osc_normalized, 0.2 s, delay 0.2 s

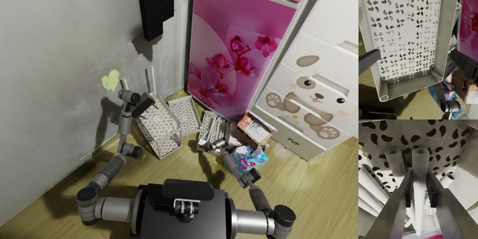R 582 -162 35, 46 2 -89, 23 96 15, 15. L 581 237 421, 27 -32 -91, 58 -70 42, 91. Camera -90 32 1486, 52 2 -86, 8 -100 3

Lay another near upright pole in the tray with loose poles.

[-0.005, 0.006, -0.001, -0.008, 0.007, -0.001, 1.00, 0.000, 0.000, 0.000, 0.000, 0.000, 0.000, -1.00]
